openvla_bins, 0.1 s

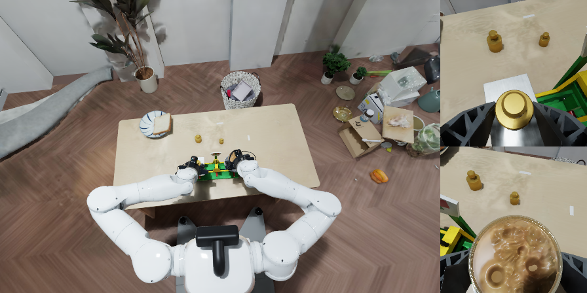R 79 69 1207, -21 -21 95, 94 -29 15, 71. L -121 94 1225, 12 -24 96, 98 17 -8, 37. Camera 1289, 0 -44 -90

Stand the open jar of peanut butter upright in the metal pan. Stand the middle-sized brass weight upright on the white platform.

128 129 130 128 128 128 98 128 129 130 128 128 128 0
